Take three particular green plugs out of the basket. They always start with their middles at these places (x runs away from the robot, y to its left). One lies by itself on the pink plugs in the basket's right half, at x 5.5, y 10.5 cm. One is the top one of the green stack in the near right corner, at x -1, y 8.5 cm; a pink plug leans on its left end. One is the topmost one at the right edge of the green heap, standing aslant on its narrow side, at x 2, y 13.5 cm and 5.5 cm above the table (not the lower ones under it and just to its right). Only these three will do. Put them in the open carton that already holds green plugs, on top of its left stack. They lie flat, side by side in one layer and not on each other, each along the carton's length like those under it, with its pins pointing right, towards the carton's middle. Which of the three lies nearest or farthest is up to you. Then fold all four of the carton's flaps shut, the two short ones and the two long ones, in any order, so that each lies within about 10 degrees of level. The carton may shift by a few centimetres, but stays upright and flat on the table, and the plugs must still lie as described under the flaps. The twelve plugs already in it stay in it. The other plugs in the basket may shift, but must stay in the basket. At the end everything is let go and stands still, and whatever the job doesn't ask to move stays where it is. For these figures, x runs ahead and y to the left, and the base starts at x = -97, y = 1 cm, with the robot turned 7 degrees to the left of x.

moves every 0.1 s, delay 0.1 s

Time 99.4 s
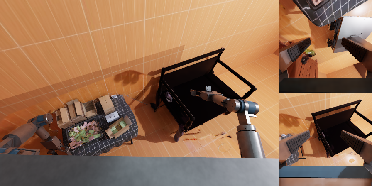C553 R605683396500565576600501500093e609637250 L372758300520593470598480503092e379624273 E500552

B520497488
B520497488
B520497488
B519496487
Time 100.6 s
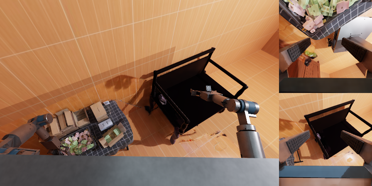C552 R602683399500565576600501499093e605638254 L368759304520593469598480502092e375625277 E500552

B519497488
B519497488
B519497488
B520497488
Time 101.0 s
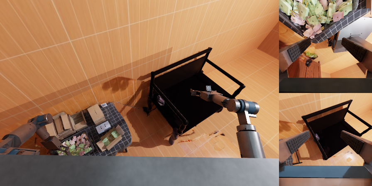C552 R601684395501565576600501499093e603639249 L367760301520593469598480502092e373626274 E500552

B520497487
B520497487
B520497487
B519497488
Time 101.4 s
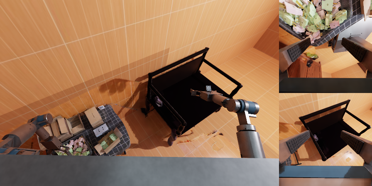C552 R604684394500565576600501499093e607638248 L370760299520593469598480502092e377626271 E500552

B519497488
B519497487
B520497488
B520497487
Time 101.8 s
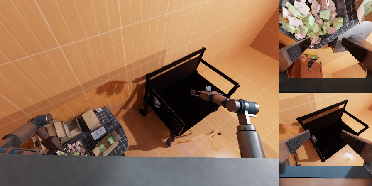C552 R604684397500565576600501499093e607638251 L370760302520593469598480502092e377626275 E500552

B520497487
B520497487
B519497487
B514497491
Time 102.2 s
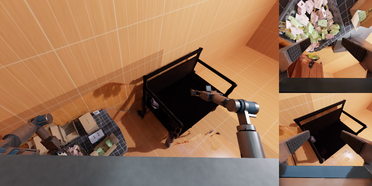C552 R605680399500565576600501500093e609635253 L373756303520593470598480503092e379622275 E500552

B509498495
B505499497
hold
hold
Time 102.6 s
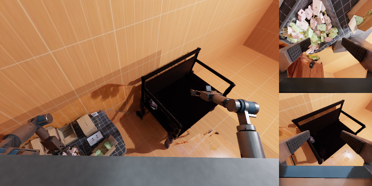C552 R602682395501565576600501499093e605637249 L368758302520593469598480502092e375624275 E500552

hold
hold
L500500500498500499460
L500500500495500499460
L500498505495499499460
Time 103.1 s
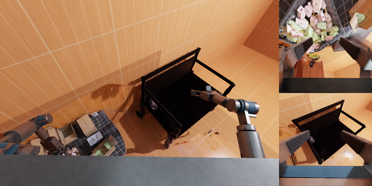C552 R602682395501565576600501499093e605638249 L367758301520592467598480502072e375622279 E500552

R500502500 L500501503495500498462
L501501503495500497478
R501498500 L500501503495500497491
R500496499 L500501502495500498500e498511516
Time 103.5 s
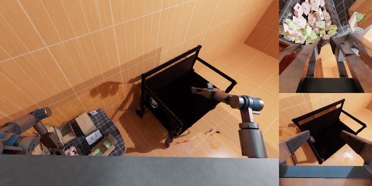C552 R601677398500565576600501499093e604639254 L368751304523588459597477504024e374619289 E500552

R500493499 L500500503495501498500e499512515
R501492499 L499501503495501498500
R501492499 L500501503495500498500
R500490499 L500500503494500497500
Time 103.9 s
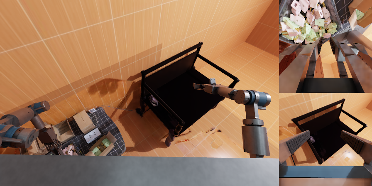C552 R599668396500565576600501499093e603639255 L366741301525584452597475506024e372614292 E500552

R500491499 L499501503494500497500
R500491499 L499501502496500499500
R500491499 L499501503495500498500
R500490499 L499501504495500498500
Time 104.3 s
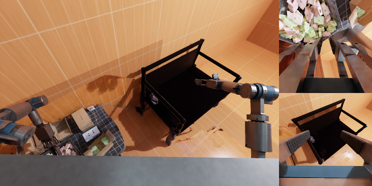C553 R603659393500565576600501500093e608638257 L371732297527580447596473508024e375611292 E500552

R501491499 L499501502494500498500
R500491499 L499501503494500497500
R500491499 L498502503497499498500
R500492499 L498503503
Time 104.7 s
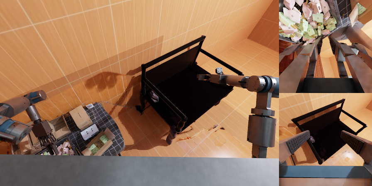C553 R605647402499565576600501501093e611633271 L374720303529576442595472510024e376604301 E500552

R500490499 L498502502502500500500
R500489499 L498501501503500501500
R500490499 L497501499505500502500
R500495500e500486493 L498505500506500502500
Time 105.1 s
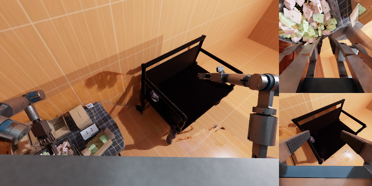C552 R603646395500565576600501500093e608633264 L371722298528577442595472509024e371606293 E500552

R500497500e500490495 L498500498505500502500e477518453
L494501491506500503500e473520447
R500503500 L495505493508500504500e477521446
R500504500 L495506491507501503500
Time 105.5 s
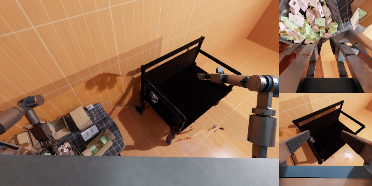C553 R606649399500565576600501499093e611636267 L372729301525583451597476507024e366619279 E500552

R500503500 L496506495507501502500
R500502500 L496506497507500502500
L497506497506500502500
L497505498506500502500
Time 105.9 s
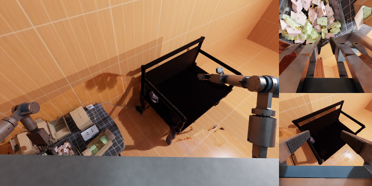C553 R606650399500565576600501499093e611636267 L371730298521589459598479504024e361623264 E500552

L498505499505500502500
L497505498504500502500
L498504500504500501500
L498504500504500501500
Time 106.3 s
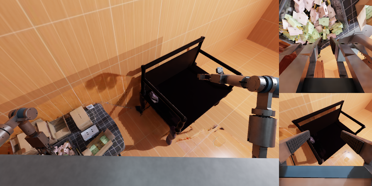C553 R606650399500565576600501499093e611636267 L370732297518592465598481502024e360625255 E500552

L499504500503500501500
L499504500503500501500
L498504501503500501500
L498504500503500501500
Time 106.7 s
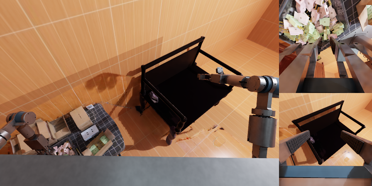C553 R606650399500565576600501499093e611636267 L370733296516594470599483502024e359626249 E500552

L499504501504500501500
L498504500504500501500
L498504500503501501500
L498504500503501501500
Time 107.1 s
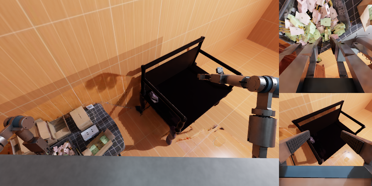C553 R606650399500565576600501499093e611636267 L369734295514596474599485500024e358626243 E500552

L499505500503500501500
L499505500503500501500
L499503502
L499502503
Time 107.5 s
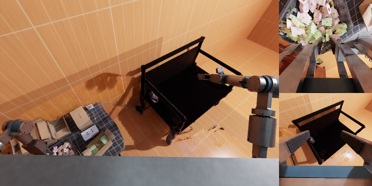C553 R606650399500565576600501499093e611636267 L369735294512597478599487499024e358626239 E500552

L500502503
L500502503
L500501502
hold
